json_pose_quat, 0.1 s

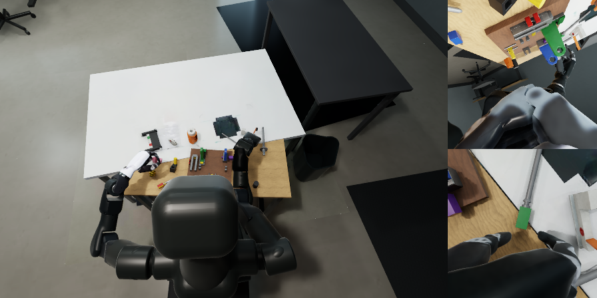R 577 -191 54, 12 25 -96, 89 -46 -1, 32, tips -22 105 164, -24 156 181, -27 98 112, -46 102 113, -63 103 107. L 431 235 157, -3 -93 -37, 90 -19 40, 0, tips 47 118 156, 48 146 158, 42 111 102, 62 113 95, 77 117 89. Camera -27 -37 1125, 47 -3 -88, -4 -100 2
{"right": {"position": [0.577, -0.191, 0.054], "rotation": [0.077, -0.848, -0.512, -0.118], "gripper": 0.032, "thumb": [-0.022, 0.105, 0.164], "index": [-0.024, 0.156, 0.181], "middle": [-0.027, 0.098, 0.112], "ring": [-0.046, 0.102, 0.113], "little": [-0.063, 0.103, 0.107]}, "left": {"position": [0.431, 0.235, 0.157], "rotation": [0.469, 0.707, 0.431, -0.308], "gripper": 0.000, "thumb": [0.047, 0.118, 0.156], "index": [0.048, 0.146, 0.158], "middle": [0.042, 0.111, 0.102], "ring": [0.062, 0.113, 0.095], "little": [0.077, 0.117, 0.089]}}

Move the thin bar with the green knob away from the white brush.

{"right": {"position": [0.577, -0.189, 0.053], "rotation": [0.077, -0.847, -0.513, -0.118], "gripper": 0.037}, "left": {"position": [0.431, 0.236, 0.158], "rotation": [0.469, 0.706, 0.432, -0.308], "index": [0.048, 0.145, 0.158]}}
